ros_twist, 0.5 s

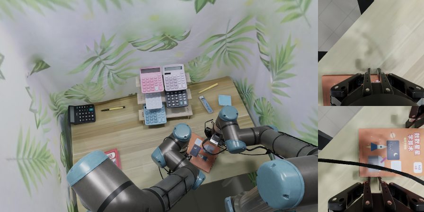R 375 -214 16, 1 1 -100, 73 68 1, 25. L 344 -1 16, 1 0 -100, 74 67 0, 25. Camera -23 191 1201, 50 -13 -86, -25 -97 0

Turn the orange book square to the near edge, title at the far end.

right_twist: {linear: {x: -0.048, y: 0.006, z: 0.001}, angular: {x: 0.00, y: 0.00, z: -0.44}}
right_gripper: {position: 0.025}
left_twist: {linear: {x: 0.048, y: 0.001, z: 0.000}, angular: {x: 0.00, y: 0.00, z: -0.43}}
left_gripper: {position: 0.025}
